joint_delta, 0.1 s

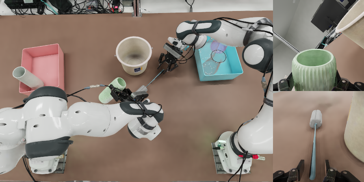R joints 0 48 25 -98 30 117 -134, 468 -158 41, -53 55 -65, 72 70 0, 44. L joints -84 40 0 -108 61 76 -103, 304 125 175, 79 61 -6, 36 -54 -76, 73. Camera -62 -14 1057, 35 2 -94, 0 -100 -2

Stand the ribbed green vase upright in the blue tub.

R487446506483498474517499 L514497499532508514548459
